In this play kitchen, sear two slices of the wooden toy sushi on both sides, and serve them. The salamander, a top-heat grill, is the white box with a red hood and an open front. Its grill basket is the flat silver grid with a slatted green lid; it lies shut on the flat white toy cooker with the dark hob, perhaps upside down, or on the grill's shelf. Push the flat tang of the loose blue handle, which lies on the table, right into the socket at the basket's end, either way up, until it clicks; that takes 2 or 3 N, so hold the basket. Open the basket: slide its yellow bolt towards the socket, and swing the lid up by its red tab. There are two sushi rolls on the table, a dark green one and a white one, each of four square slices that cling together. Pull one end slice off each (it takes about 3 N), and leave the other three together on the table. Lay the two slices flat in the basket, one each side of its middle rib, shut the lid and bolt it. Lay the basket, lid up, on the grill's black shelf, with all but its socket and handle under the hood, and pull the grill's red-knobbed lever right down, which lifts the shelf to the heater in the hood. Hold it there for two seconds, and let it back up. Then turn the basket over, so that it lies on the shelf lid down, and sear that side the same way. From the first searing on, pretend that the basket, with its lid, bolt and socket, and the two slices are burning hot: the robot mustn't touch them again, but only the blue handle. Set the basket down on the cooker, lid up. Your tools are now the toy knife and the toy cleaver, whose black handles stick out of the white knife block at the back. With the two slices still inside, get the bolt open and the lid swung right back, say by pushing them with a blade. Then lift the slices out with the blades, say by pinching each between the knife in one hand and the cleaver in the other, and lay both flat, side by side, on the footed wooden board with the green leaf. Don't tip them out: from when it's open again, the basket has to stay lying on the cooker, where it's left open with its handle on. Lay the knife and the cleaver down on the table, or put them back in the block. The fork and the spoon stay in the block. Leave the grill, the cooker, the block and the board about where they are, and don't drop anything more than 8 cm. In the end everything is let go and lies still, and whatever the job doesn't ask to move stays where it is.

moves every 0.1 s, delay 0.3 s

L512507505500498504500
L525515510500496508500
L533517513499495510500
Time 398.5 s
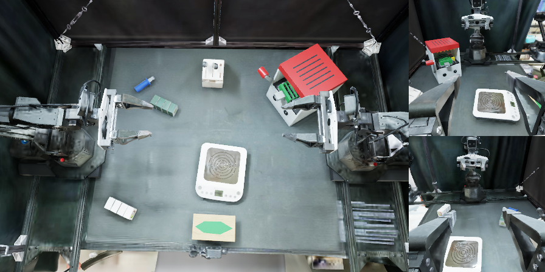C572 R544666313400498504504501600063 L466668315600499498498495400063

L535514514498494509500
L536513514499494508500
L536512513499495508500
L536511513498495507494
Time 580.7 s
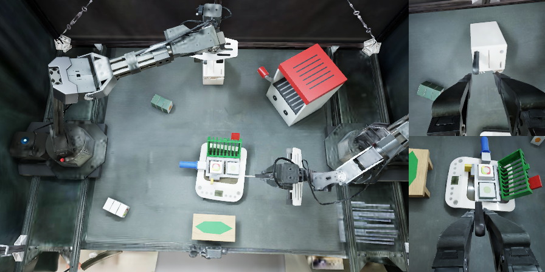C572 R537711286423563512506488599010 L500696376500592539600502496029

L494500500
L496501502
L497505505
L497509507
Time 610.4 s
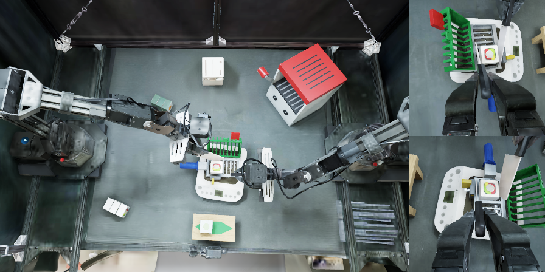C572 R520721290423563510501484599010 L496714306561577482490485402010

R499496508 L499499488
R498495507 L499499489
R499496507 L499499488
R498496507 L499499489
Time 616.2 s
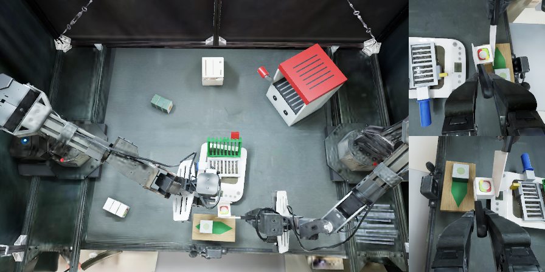C572 R526711256424564510501485599010 L500703267560578483491485402011

R498505483 L505507482
R498510491 L505513491
R498513495 L505516495
R498514498 L505516498
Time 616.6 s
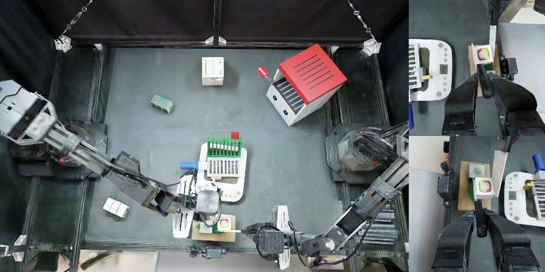C572 R526712248424564510501485599010 L500704258560578483491486402011

R497513501 L505515500
R498509502 L504510502
R499505503 L504507503
R499503500 L504504507
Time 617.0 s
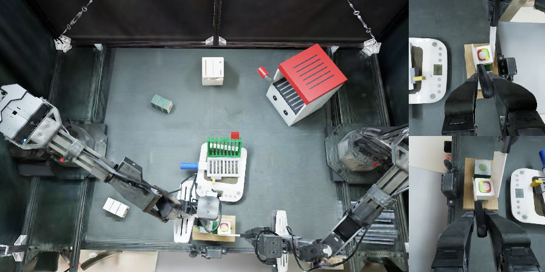C572 R525716245423563511502486599010 L501708256560578483490486402011

R500503497 L504504509
R499502495 L504503512
R500501492 L505503515
R500500490 L505502517
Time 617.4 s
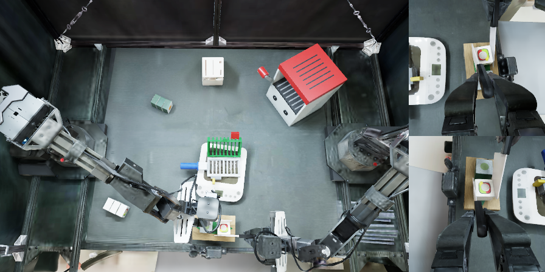C572 R525718245423563511502486599010 L500710256560578482490485402011

R501501487 L506501520
R502500488 L507501520
R504500488 L507502518
R504500490 L507502518502498499490
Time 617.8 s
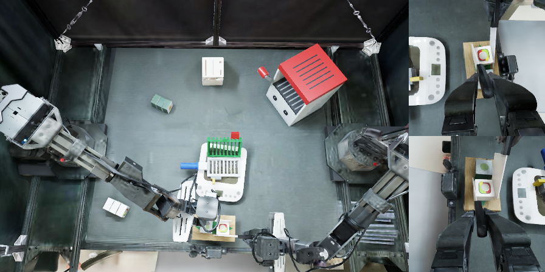C572 R524718245423563513504485599010 L500710256560578481488485402011

R504500489500497500492 L507501518502498498490
R504499489500497500492 L507501517502498499490
R505500490500497500492 L507502518501497499490
R505499489500497500492 L507501516501497499490
R504499490500497500492 L506501514
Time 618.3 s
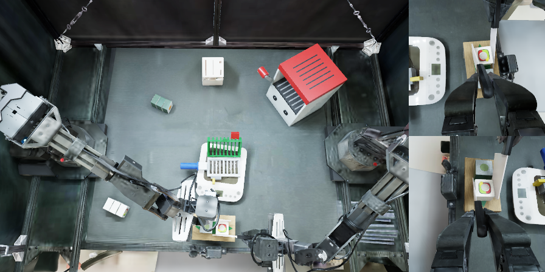C572 R523718245424563514505485599010 L500710256560577480487485402011

R504498490500497500492 L504501511
R503499492 L501501506
R502500495 L501500503
R501500497 L501501502
